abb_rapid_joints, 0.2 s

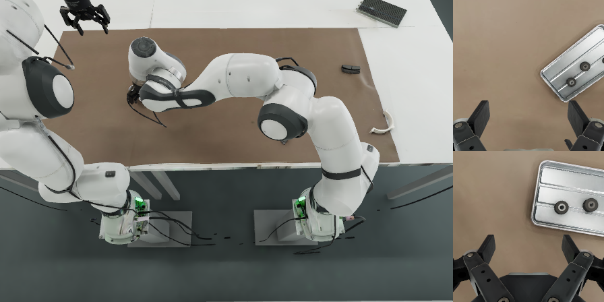R joints 53 38 9 -76 -12 138 12, 408 317 125, 23 33 -92, 82 -57 0, 88. L joints 2 1 -1 -98 1 98 -1, 563 463 292, -1 3 -100, 9 -100 -3, 87. Camera -238 -21 957, 42 -1 -91, -2 -100 0
T_ROB_R: MoveAbsJ [53.4,38.4,9.3,-76.2,-12.5,137.6,12.5], vmax, fine, tool0;
T_ROB_R: g_MoveTo 87.8;
T_ROB_L: MoveAbsJ [2.4,0.8,-1.2,-97.7,1.1,98.4,-0.7], vmax, fine, tool0;
T_ROB_L: g_MoveTo 87.3;

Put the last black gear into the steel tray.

T_ROB_R: MoveAbsJ [53.4,39.0,9.3,-75.2,-12.4,137.3,12.4], vmax, fine, tool0;
